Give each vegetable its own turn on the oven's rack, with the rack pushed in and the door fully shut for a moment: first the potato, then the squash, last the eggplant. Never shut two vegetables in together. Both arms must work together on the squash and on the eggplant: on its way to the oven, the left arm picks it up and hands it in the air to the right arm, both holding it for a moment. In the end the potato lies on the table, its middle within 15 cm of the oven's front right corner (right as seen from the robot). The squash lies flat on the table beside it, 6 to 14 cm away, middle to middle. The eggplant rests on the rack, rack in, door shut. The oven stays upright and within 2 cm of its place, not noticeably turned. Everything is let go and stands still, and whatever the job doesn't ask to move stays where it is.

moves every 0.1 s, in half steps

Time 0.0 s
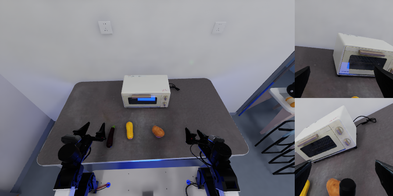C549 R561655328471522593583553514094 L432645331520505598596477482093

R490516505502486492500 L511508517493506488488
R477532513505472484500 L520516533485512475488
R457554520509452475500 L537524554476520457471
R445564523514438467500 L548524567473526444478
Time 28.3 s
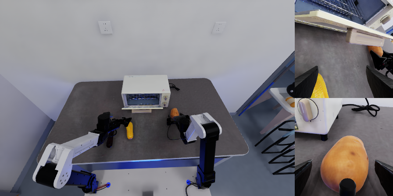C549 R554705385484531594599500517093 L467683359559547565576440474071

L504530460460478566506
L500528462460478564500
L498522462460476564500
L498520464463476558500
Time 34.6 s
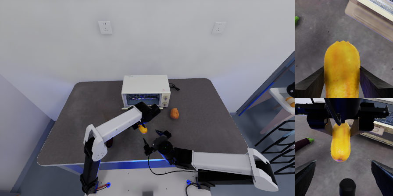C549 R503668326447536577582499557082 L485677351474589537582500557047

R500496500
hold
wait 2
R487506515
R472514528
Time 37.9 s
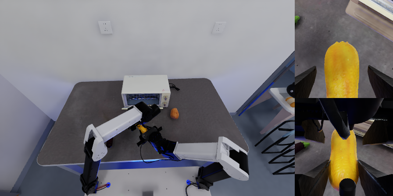C549 R493675340447537576582498558041 L485677351474589536582501557075

R500494500
R500496500
hold
hold
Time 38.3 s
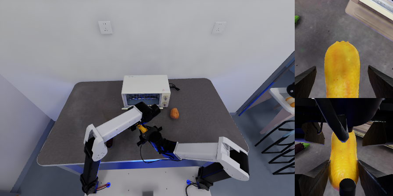C549 R493675340447536577582499557041 L485677351474589536582500557075

L507472490
L513446479
L490436471513512487491
L458444468521522475491
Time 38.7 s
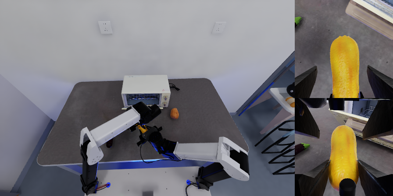C549 R493674340447536577582499557041 L484669346480589542585495553070

R518486509498512500490 L429464484534532458482
R535472518496522498490 L422488498541540448487
R557460527492534496490 L429504512545544445480
R568458532490540493490 L447502523549548443486
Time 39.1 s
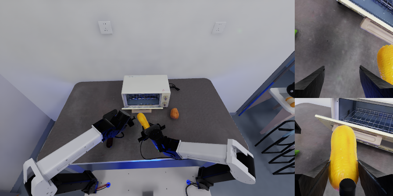C549 R499668343459538583589500545041 L465669343515577561586459530047

R561470526490534493490 L468502536551550443490
R547480519492526494490 L482500541553552443500
R527494510494514496490 L501502552557554443500
R514498505498508498490 L511502559559554445500
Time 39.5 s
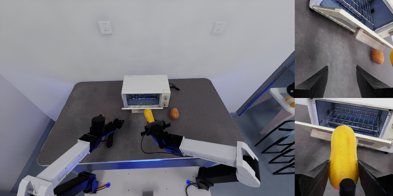C549 R506664346472541586595499532041 L459676352554548569569428496041

R504502502 L522498565559552445500
L526494568561550445500
L550482565548536461500
L571472560535522478500
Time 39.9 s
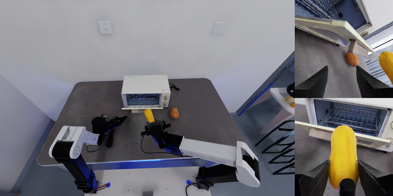C549 R506664346472542587595499531041 L465681365578512561542417463041

L573466552523512489500
L560486542508504494500
L546492533
L540496528
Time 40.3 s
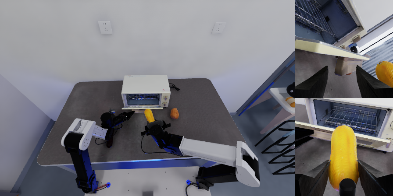C549 R506664346473542587595499531041 L476679373580506559538418457041

L523496517502502500473
L510496507502502500473
L502494500502502498484
L500500500502500500493
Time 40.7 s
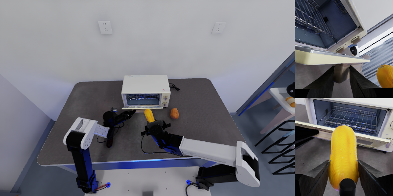C549 R506664346473542587595499531041 L478678374581506559538419456021

L500500500502500500493
L500500500502500500493
hold
hold
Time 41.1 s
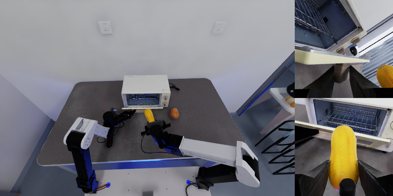C549 R506664346473542587595499531041 L478678374581505559538419456021

L500508492508502506504
L499516486513504511500
L499532476525506521500
L500542468532506528500
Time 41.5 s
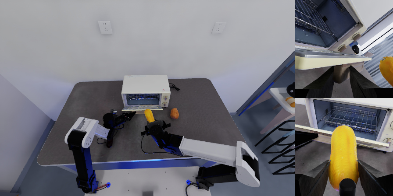C549 R506664346473542587595499531041 L478681372581505558542426448022

L500548470536506532505
L500548474536508532500
L499540482531506526500
L499532488523504519500
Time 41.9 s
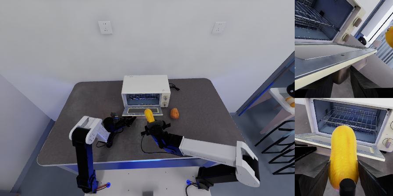C549 R506664346473542587595499531041 L478688368582506556550445433023

L498520494513502513500
L498510498506500508500
L498506500
L498506500
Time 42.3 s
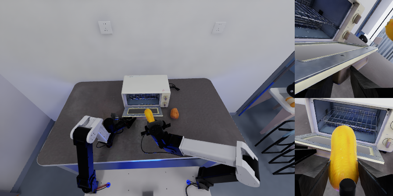C549 R506664346473542587595499531041 L478689368583507556551448431024

L498506500
L498506500
L498506500
L498508500
L498506500
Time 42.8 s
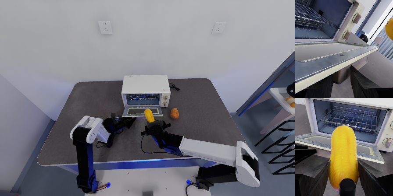C549 R506664346473542587595499531041 L478689367583507556551449431024

L498506500
L500506500
L500504500
L498504500
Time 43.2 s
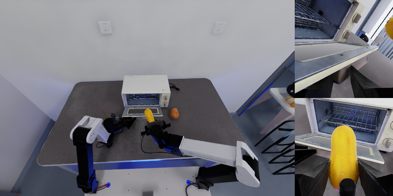C549 R506664346473542587595499531041 L478690367583507556552450430024

L500504500
L500504500
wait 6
R493504526
R485508551
R471514584
R462516604
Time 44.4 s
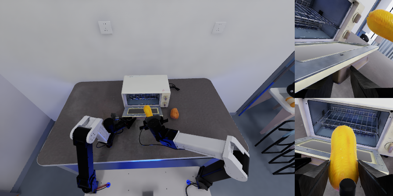C549 R504667358475542587596499529041 L478690367582507556552450430024

R462518604
R465518594
R465522584
R467526578
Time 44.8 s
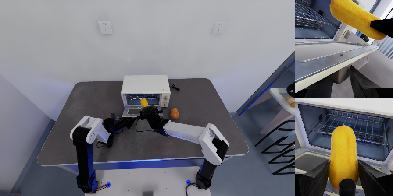C549 R498671376474542587596499529041 L478690367582507556552450430024

R470528576
R472526576502496502490
R472526576506496502490
R472528574510496503490
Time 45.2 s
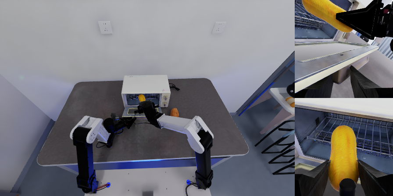C549 R493676391474541587596500529041 L478690367582507556552450430024

R470528576510496503490
R469524578510496503490
R472518576510496503490
R474516573508496502490
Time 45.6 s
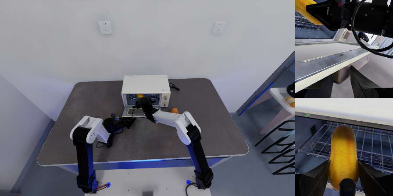C549 R488680406472535590596500530041 L478690367582507556552450430024

R476512563
R477512555
R484518535494498496490
R489526521492498496490
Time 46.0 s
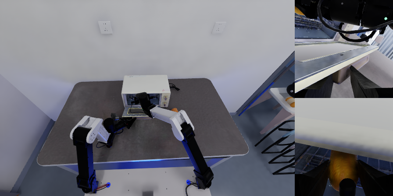C549 R485681416472534590596500530041 L478690367582507556552450430024

R494522508492498496490
R496518502496498498490
R498512500498498500535
R498512500498498500535
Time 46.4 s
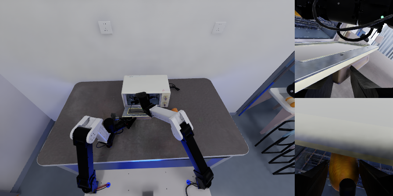C549 R484682416473536589596499530055 L478690367582507556552450430024

R498510500498498500530
R496512500498498500510
R498510500
R498506500
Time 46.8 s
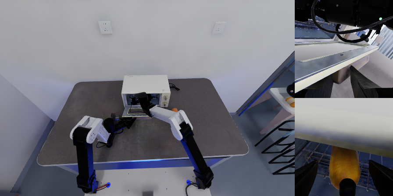C549 R484683416472536589595499530075 L478690367582507556552450430024

hold
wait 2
R507496478502498500500
R514488459
R518476433
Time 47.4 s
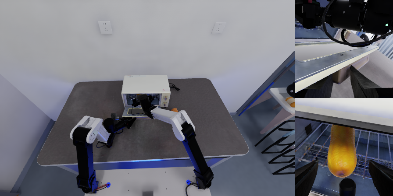C549 R487684411472538588595499531075 L478690367582507556552450430024

R519464417
R523466411500502500500
R527468411494502500500
R529468414492502498500
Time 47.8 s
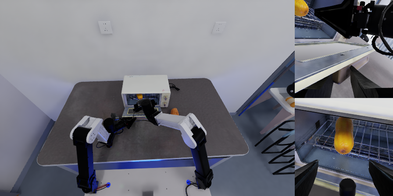C549 R491678395471539588595499531075 L478690367582507556552450430024

R529470412492502498500
R529472410494502498500
R531470408
R534464400
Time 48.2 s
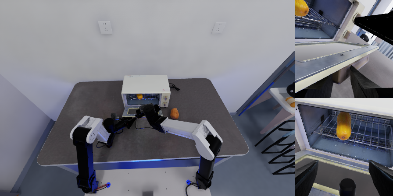C549 R496672378472542586595500532075 L478690367582507556552450430024

R536460392
R533468406
R530476424
R520492459
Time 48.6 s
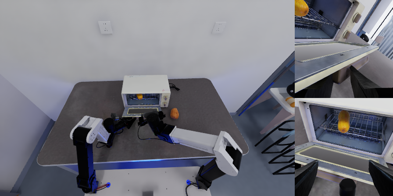C549 R501666362471541586595500532075 L478690367582507556552450430024

R509496482
R506502496
R506500496
R504500496
R504500496
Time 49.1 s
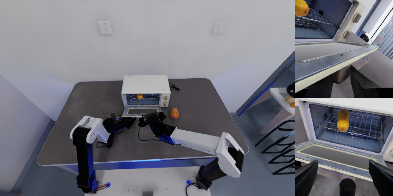C549 R502666361472542586595499531075 L478690367582507556552450430024

R504498498
hold
hold
hold
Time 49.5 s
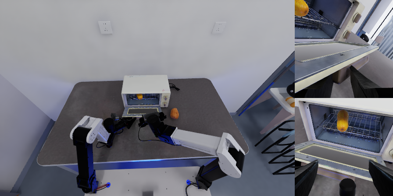C549 R502665360472542587595499531075 L478690367582507556552450430024

hold
L500492504494498494490
L500484508487498489490
L499466514473496478490
L499452520464494470490
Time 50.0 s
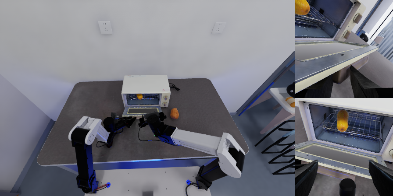C549 R502665360472542587595499531075 L478688368583509556551444434023

L498436532454490459490
L496428542451488453490
L495428550449488451490
L495432554451488453490
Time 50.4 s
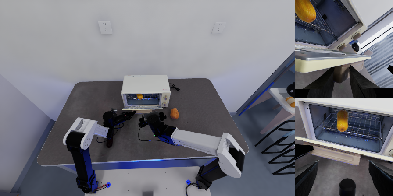C549 R502665360472542587595499531075 L478678374582507557539420454021

L495438558454488455490
L493444560456488457489
L492452562458490460489
L494458564460492460490
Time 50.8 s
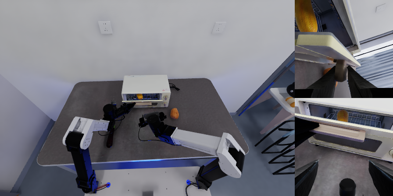C549 R502665360472542587595499531075 L478670385579504561522405478016

L496466562462494462512
L497474558464496462513
L503480544472500468510
L510476533482502473500
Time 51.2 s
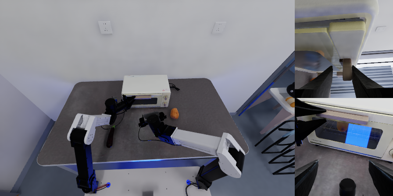C549 R502665360472542587595499531075 L478668397576503565506400498028

L509478513489504481500
L508480498495506486500
L506480494499506490500
L506480494500506492500
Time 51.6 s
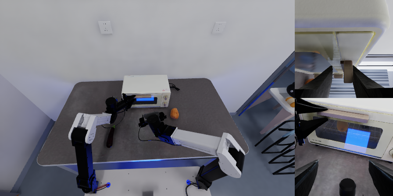C549 R502665360472542587595499531075 L478668398576504565503400502028

L506480494502506492500
L506480496502506492500
L506480496502506492500
L506482494504506494500
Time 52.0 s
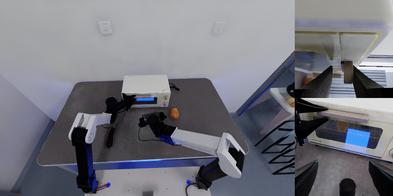C549 R502665360472542587595499531075 L478668398576503565501400504028

L504482494506506496500
L504482496506504498500
L502484498506502498500
L500486500
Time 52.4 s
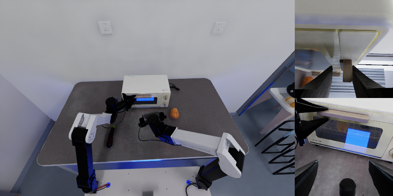C549 R502665360472542587595499531075 L479667398577502564500400503028

L500488500
L500492500
L500494500
L500496500
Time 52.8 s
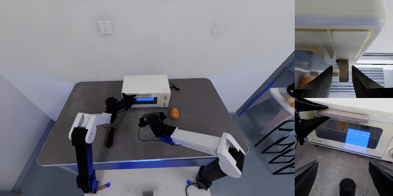C549 R502665360472542587595499531075 L479666398577501564499400502028

hold
hold
hold
L500500500500500500479
L500500500500500500479
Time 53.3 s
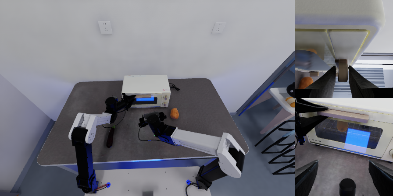C549 R502665360472542587595499531075 L479666398577501564499400502015

L500500500500500500488
hold
hold
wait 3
L501504486506500506504
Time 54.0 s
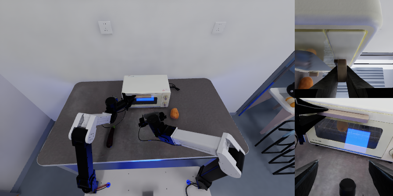C549 R502665360472542587595499531075 L479666398577500564500400501011

L500504472511500513500
L501510452521502521507
L502516438527506526500
L502524432532508530508
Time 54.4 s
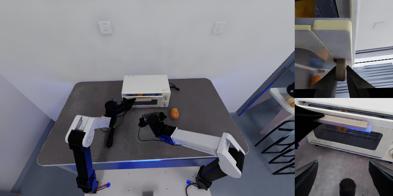C549 R502665360472542587595499531075 L479668390576502565512401489014

L502528432534510532500
L502534434538510534508
L502540436540510536500
L501546440542510538508
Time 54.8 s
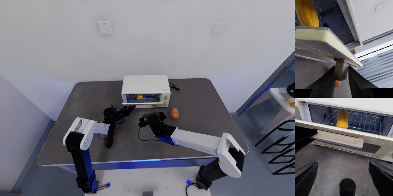C549 R502665360472542587595499531075 L479674379578504562530410468019

L501550446544510541500
L499554452548510541500
L498558458550510541500
L498556468546508539506
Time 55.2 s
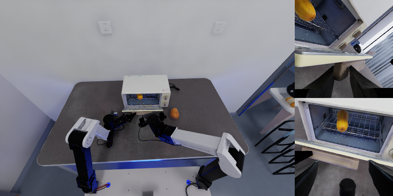C549 R502665360472542587595499531075 L479683371581505558544429445022

L499554476540506534500
L499542484532502528500
L499534490525500521500
L498520498515498515500
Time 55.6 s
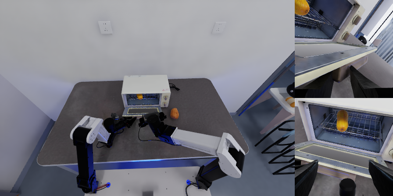C549 R502665360472542587595499531075 L479689367583507556550446433023

L498512500510498509500
L498508502506496506500
L498506502504496506500
L498506504504496506500
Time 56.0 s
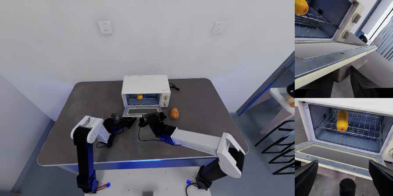C549 R502665360472542587595499531075 L479690367583507556551448431023

L498506504504496504500
L498506504502496504500
L498504504
L498502504
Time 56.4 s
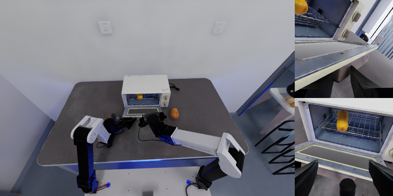C549 R502665360472542587595499531075 L479690367583508556552450431024

L498502504
L496502504500496500490
L496500504
L496500504500496500504
